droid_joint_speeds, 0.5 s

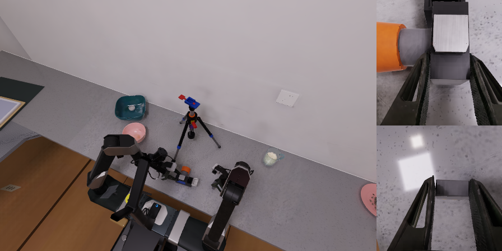R joints -5 108 -55 36 35 -78, 261 -252 71, -3 58 -81, 95 -24 -21, 28. L joints -51 119 -38 -43 -23 24, 214 -46 56, 8 -82 -57, -100 -9 0, 32. Camera -161 -277 1152, 54 24 -81, 41 -91 0

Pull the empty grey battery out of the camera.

[-0.18, 0.07, -0.04, 0.12, -0.06, 1.18, 1.00, 0.00, 0.00, 0.00, 0.00, 0.00, 0.00, 1.00]
